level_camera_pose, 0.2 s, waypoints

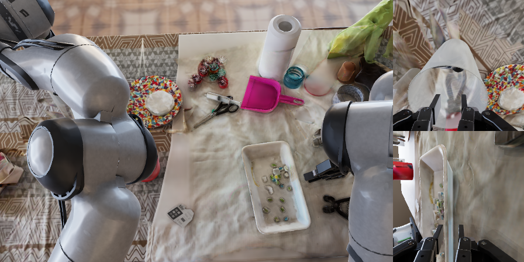R 335 1078 398, -83 55 -12, 54 84 8, 25. L -364 909 614, 19 97 -15, 65 0 76, 32. Camera 1112, 0 89 45, 100 0 0
R584770350417555488554584508025 L409727404519597485565500576032

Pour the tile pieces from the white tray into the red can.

R584770350417555488554584508026 L409723403519597484565500576034
